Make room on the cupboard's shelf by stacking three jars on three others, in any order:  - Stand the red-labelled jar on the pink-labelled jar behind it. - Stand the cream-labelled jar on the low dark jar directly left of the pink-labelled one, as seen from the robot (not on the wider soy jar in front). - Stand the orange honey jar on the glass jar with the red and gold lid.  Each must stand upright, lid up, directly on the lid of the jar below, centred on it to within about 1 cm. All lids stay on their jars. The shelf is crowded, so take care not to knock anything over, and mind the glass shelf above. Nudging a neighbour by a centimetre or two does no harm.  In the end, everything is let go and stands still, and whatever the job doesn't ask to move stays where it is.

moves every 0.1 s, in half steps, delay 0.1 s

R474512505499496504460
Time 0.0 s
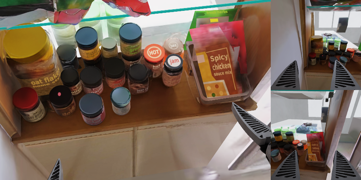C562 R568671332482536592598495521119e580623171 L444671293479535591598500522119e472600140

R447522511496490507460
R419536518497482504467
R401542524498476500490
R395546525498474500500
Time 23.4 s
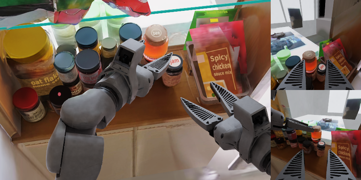C562 R536685343455542579587498550077e584651192 L512677370542546578588500453068e451667234

done
